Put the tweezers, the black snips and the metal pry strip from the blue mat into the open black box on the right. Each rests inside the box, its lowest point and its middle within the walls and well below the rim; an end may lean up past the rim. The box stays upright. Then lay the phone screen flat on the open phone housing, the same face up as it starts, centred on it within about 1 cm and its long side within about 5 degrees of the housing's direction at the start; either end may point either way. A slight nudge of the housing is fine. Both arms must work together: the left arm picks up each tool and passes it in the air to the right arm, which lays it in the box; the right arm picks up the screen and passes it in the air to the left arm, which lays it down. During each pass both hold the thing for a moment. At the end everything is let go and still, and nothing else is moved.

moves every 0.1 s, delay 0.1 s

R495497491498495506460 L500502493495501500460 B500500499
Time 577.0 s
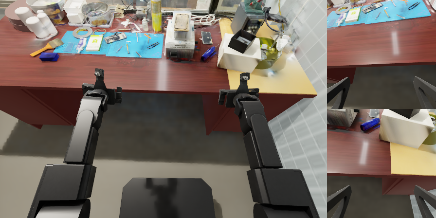C560 R579633348511554584599487495099e582608229 L440631350491553584599516500099e433608233

R490492482497490513460 L500504486490503500460
R495486476498489513460 L501500483490504500460
R501486476498489512471 L496500481489504502472
R497485478498489512486 L497501482489504501488
R496486477497489512500 L498500483490504501500
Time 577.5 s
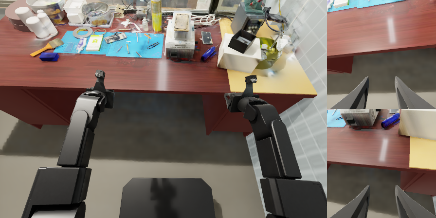C560 R572630339481557580598512514037e588607223 L440633343496569573599515492039e430607231

R494488476497489513500 L498501482490504501500
R496489476497489513500 L498502481489504501500
R495490476496489513500 L498502482489504501500
R496490476496489512500 L499501482489504501500
R495490477497488512500 L499502482489504501500
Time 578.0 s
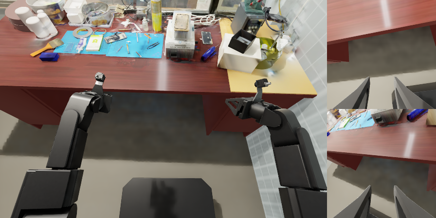C560 R567623328450552569586540532035e595604217 L440634334500582557598512482037e426605230

R495492477496488512500 L499502482490504501500
R495494476495489513500 L499503482489504501500
R495497475495489513500 L500503481489504501500
R493498474494488513500 L500504482489504501500
R494498475494488513500 L500504483489505501500
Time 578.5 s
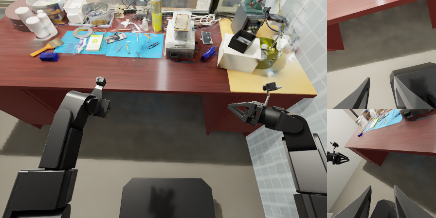C560 R562615317424537554563562546035e602600214 L440636325503592538596508475037e422604230

R491498475495488512500 L499506484488505501500e483492504
R491500475494488512500 L499508485488504502500e481491506
R490498474494487513500 L496511487488504503500
R491498475494487513500 L499512491489504501500
R495503483495492507500 L498509497493503501500
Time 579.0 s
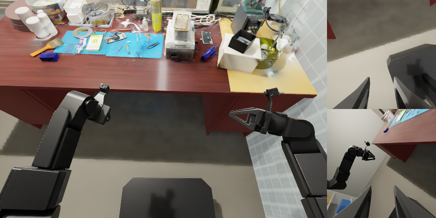C560 R557610305407517533533578553035e607597214 L441640316504598518594502466037e417601231

R496504485496493505500 L497511500495502501500e483490512
R495499483496492508500e516490503 L497513501495501501500e480488514
R494500483496492508500e519487505 L492514500494502503500
R498505487496494503500 L496509500496501501500
R497504490497496503500 L498508501
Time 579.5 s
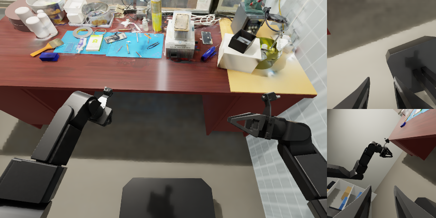C560 R554607299402504521515584553035e612593215 L441644315504599510593500463037e412598235

R497501491497496504500 L499508501e487491508
R497502490497495504500e512491505 L498509501e485489510
R497502490497495504500e514489506 L493508501498501503500
R499503491497495502500 L494508502
R498499493498496503500 L498508502
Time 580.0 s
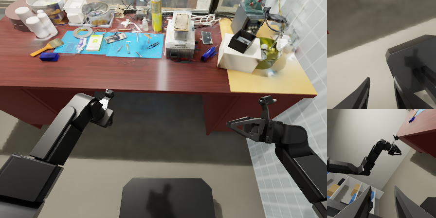C560 R553607295401497514505586551035e616591217 L441648315504600509593499463037e408596237

R498499494499497503500 L498507501e490492508
R499500497e508494506 L498505501e490492507
R500502499e508494505 L494502501500502502500
R501503499 L494500502
R501500502 L494500502
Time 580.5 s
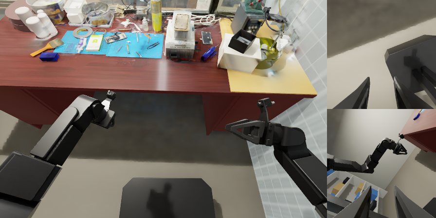C560 R552606292401494512501587550035e617589218 L442650315506599509593498462037e407594239

L494501501
L494501501
L495500501
L497500502
L499500502
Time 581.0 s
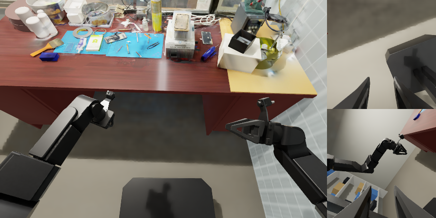C560 R552606293401494511500587550035e618589218 L441650315505600509593499463037e406594239

hold
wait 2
B505500500
B510501500
B515501500
B518501500
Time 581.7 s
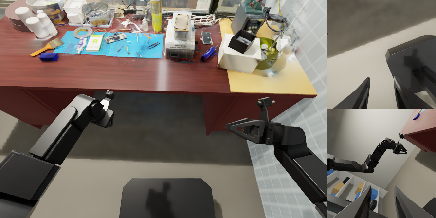C560 R552606293401494511500587550035e618589219 L441650316505600509593499463037e406594240

B520502500
B520502500
B520502500
B520502500
B520502500
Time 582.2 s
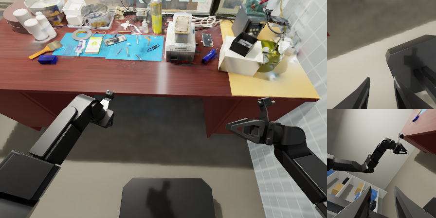C561 R550605292401494511500587550035e615588217 L439648315505600509593499463037e404592238

B520502500
B520502500
B520502500
B521502500
B521502500
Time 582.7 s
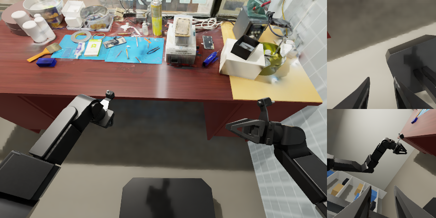C560 R545602294401494511500587550035e610585220 L433646317505600509593499463037e399590241

B521502500
B520502500
B520502500
B520502500
B520502500
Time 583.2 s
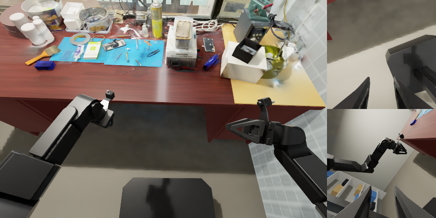C560 R550605294401494510500587550035e616588220 L439649316504600509593499463037e405593239

B520502500
B520502500
B520502500
B520502500
B520502500
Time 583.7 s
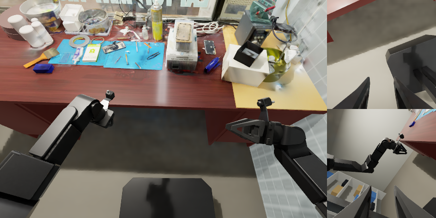C560 R550605294401494511501587550035e615588219 L438648316505600509593499463037e404592240

B520502500
B520502500
B520502500
B520502500
B520502500
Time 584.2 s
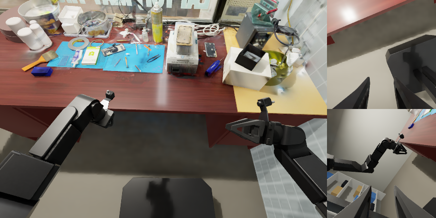C561 R548606292401494512501587550035e613589216 L437650316505600509592499462037e401594240

B521502500
B521502500
B521502500
B520502500
B520502500
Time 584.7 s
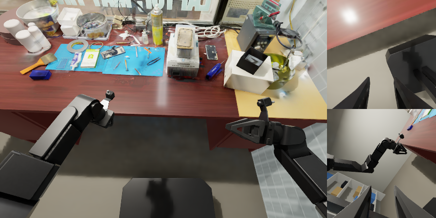C561 R551605291401494512501587550035e616588216 L440649315505600509593499462037e404593238

B520502500
B520502500
B520502500
B520502500
B520502500
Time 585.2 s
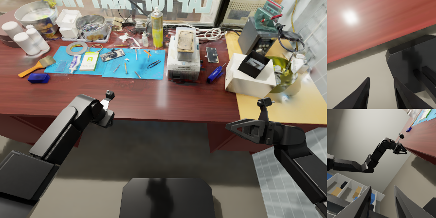C560 R555605294401494512501587550035e620587219 L444648317505600509593499462037e409592240

B520502500
B520502500
B520502500
B520502500
B520502500
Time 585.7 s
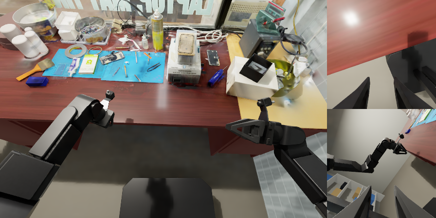C560 R551601294401494511501587550035e617584220 L440645317505600509593499462037e405589241

B521502500
B521502500
B521502500
B520502500
B520502500
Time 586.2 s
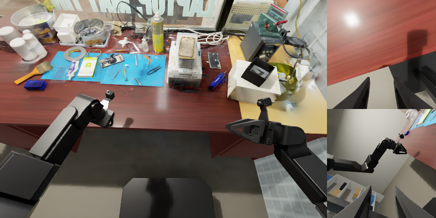C560 R552606295401494511500587550035e618589221 L440650317504600509593499463037e406594241

B520502500
B520502500
B520502500
B520502500
B520502500
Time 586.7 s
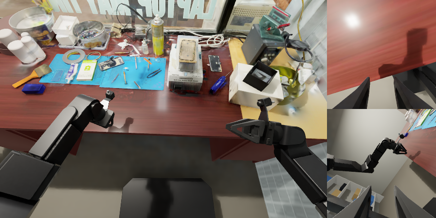C560 R546608298401494511500587550035e612590223 L435651320505600509593499463037e400595244

B520502500
B520502500
B520502500
B520502500
B520502500
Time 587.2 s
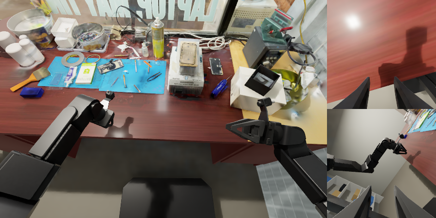C560 R551605296401494512501587550035e616588221 L440649320505600509592499462037e405593244

B520502500
B520502500
B521502500
B521502500
B521502500
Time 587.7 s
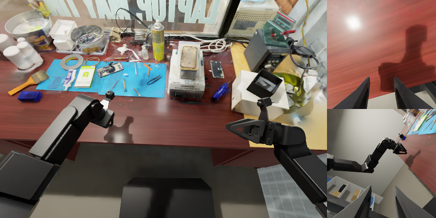C561 R550604293401494512501587550035e615587218 L439648316505600509593499462037e404592240

B520502500
B520502500
B520502500
B520502500
B520502500
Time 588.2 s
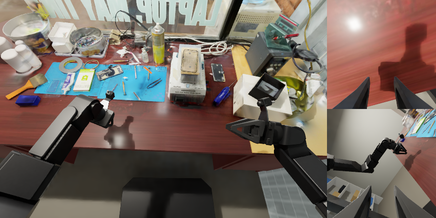C560 R549603295401494512501587550035e615586220 L438646318505600509593499462037e403590241

B520502500
B520501500
B520502500
B520502500
B520502500
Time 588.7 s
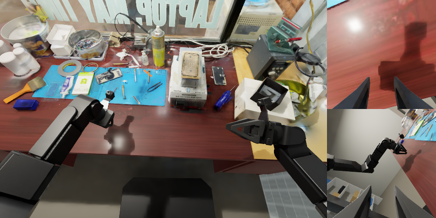C561 R550606292401494512501587550035e615589217 L439649316505600509593499462037e404593240

B520502500
B520502500
B520502500
B520502500
B520502500
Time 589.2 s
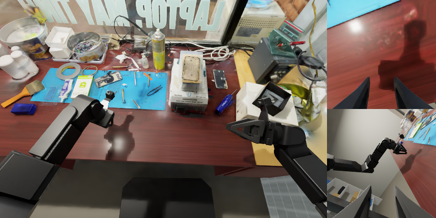C560 R548604294401494512501587550035e614587219 L437648317505600509593499462037e402592241

B520502500
B521502500
B521502500
B521502500
B520502500
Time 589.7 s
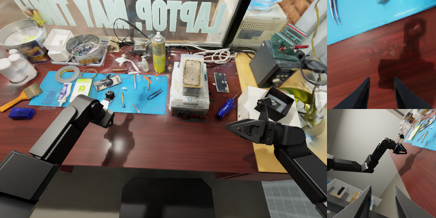C560 R549604295401494511500587550035e615587220 L437648317505600509593499463037e403592241

B520502500
B520502500
B520502500
B520502500
B520502500
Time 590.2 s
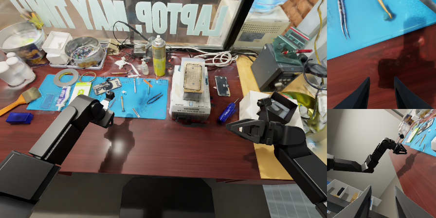C561 R553607292401494512501587550035e618590217 L441650316505600509592499462037e406595240

B520502500
B520502500
B520502500
B520502500
B520502500
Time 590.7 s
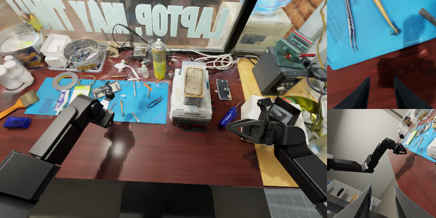C560 R553603294401494511500587550035e618586220 L441647317504600509593499463037e407591240

B520502500
B520502500
B521502500
B521502500
B521502500
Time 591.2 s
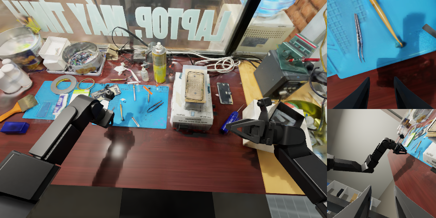C561 R553604293401494512501587550035e618587217 L442647316505600509592499462037e407591240

B520502500
B520502500
B520502500
B520502500
B520502500
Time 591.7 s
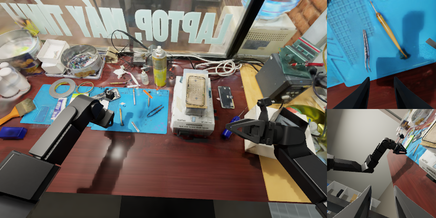C560 R552602296401494512501587550035e617585221 L441646320505600509592499462037e405590244

B520502500
B520502500
B520502500
B520502500
B520502500
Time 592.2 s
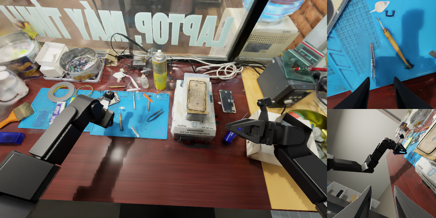C560 R549607296401494510500587550035e616589222 L438650317504600509593499464037e404594240

B520502500
B516501500
B511501500
B506501500
hold
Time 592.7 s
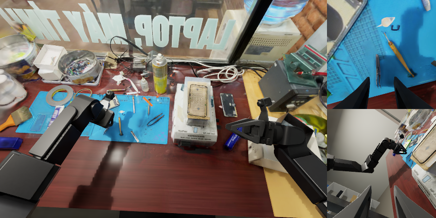C561 R550602291401494512501587550035e615584216 L439645315505600509592499462037e404589239

hold
hold
L498510506
L496520511499499501500
L496522508
Re506496504 L504519503
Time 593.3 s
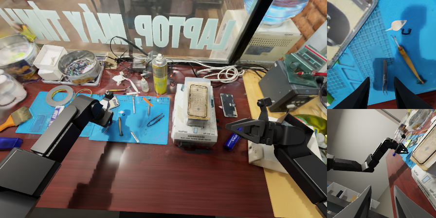C560 R551606293401494511500587550035e617588219 L437653318503600509593501464037e406593240

Re507495505 L507514499e499498507
R501502499 L506509499e497496507
L503504500
L497503499
L500505498
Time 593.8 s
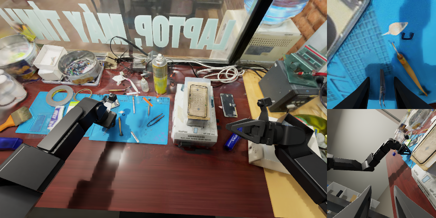C560 R551606293401494511500587550035e619587219 L439658318504600508593500464037e406592243

L501505496
L501505496
L501505496e497498502
L501505497499501500463e497498502
L501505496499501500463
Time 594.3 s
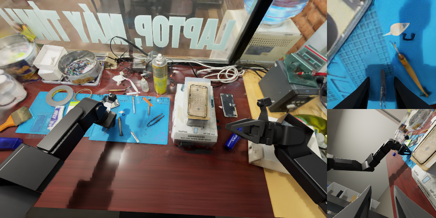C560 R551606293401494511500587550035e619587220 L439658318504600509593500464030e406592243

L502505496499500500477
L502503496
L502502496
L502502496
L502493497
L502483497
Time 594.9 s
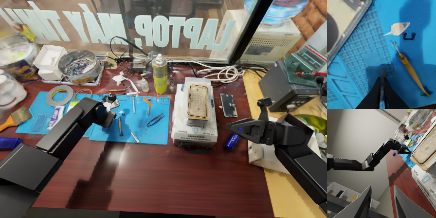C560 R551606293401494511500587550035e619587220 L438658318503600508593500464005e405591243

L504471499501501495496
L505462500502501489496e480486495
Re504497503 L506461499503501487496e478484494
Re504497503 L507462498504502488496
L523467496504502484496
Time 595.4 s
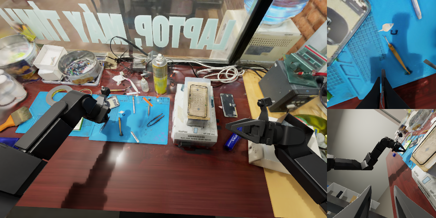C560 R551605293401494511500587550035e619586220 L439644317517598508592487464005e399587242

L529472493503502484496
L533479490502502484496e493496495
L536480490503502483496e493495497
L533483487502504487496
L536483488501502485496
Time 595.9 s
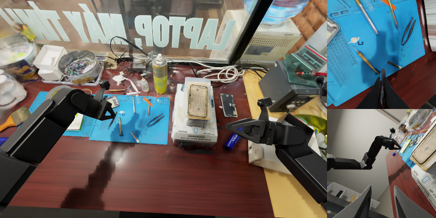C560 R551605293401494511500587550035e620586220 L453631315544589511585463461005e396585239

L539485487501502483496
L541483488502502482496e506507493
L539482489502501483496e505506494
L538483487502503485496
L539485484501503484496
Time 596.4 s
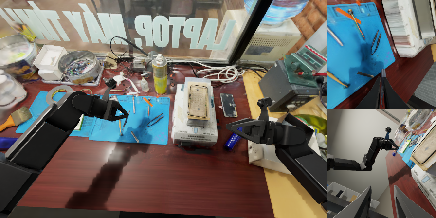C560 R551605293401494511500587550035e620586220 L468623311566574513571443459005e398588236

L542484485501502482496
L540483486501502482496
L537481488502501483496
L537481489502501483496
L538480488502502483496
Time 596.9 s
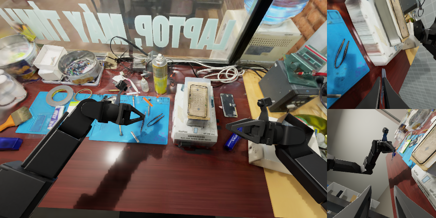C560 R551606293401494511500587550035e620586220 L486616306584553512552427456005e405594233

R488501499 L537481489501501483496
R477501499 L537481487501501482496
R468499496 L537482486501502483496
R464496495 L537484487500502483496
R465496495 L538485489501502483496
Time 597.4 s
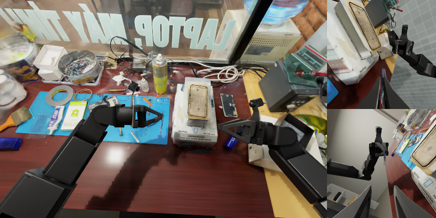C560 R544607293401496512502587549035e617589220 L502606303596526513529417452005e415600230

R467496496501498501500 L538490488499502483496
R478496496 L524497491497501490496
R481495498 L521501494498501492496
R482496500 L522499496500501491496
R479493500 L525500496498501490496
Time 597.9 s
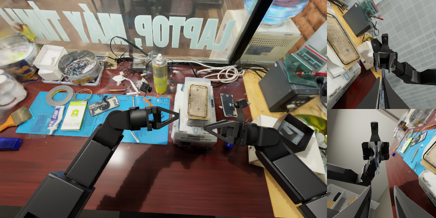C560 R533608293401496511502587549035e611593220 L514601300599506512511415449005e425605230

R483494499 L520499496498501492496
R487495500 L515501498498501495496
R489496500 L513501499499501497496
R489495500 L514499498
R490495499 L513498499
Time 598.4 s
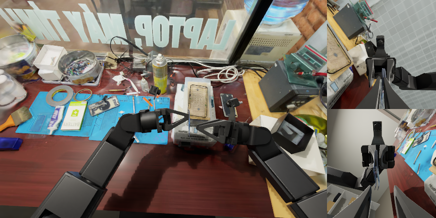C560 R527607293401495511501587549035e608596221 L521601300599497511503413450005e431607230

R490495499 L512498500500501498496
R491496500 L512498501
R491495500 L512498501500500498496
R493496499 L509498500
R495496499 L506498499
